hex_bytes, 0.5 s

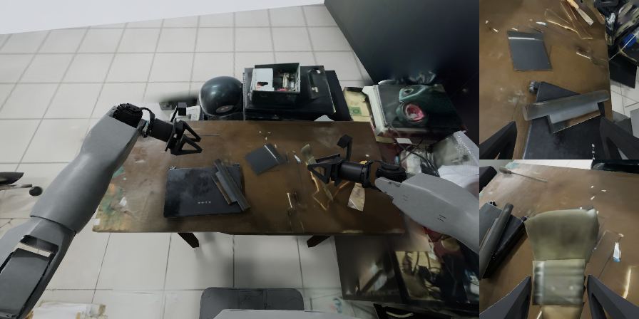R 241 671 359, -75 48 46, 66 46 60, 49. L -134 629 412, 85 51 -9, 17 -44 -88, 71. Base. Head 0 60. Camera 799, 0 87 49, 100 0 0

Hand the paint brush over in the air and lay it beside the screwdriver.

96549DA03C01B25999F278A6AD8B0260DBBD610330800800800800800
